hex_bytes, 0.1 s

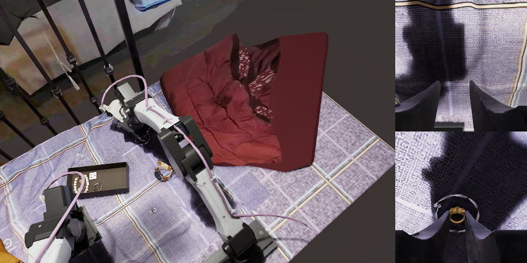R -211 934 543, -32 93 18, 43 -3 90, 18. L -299 844 150, -16 96 21, 80 0 59, 36. Camera 958, 0 86 52, 100 0 0

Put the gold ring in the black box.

8637FC72C7FC8127F3D6580080080080080080092F
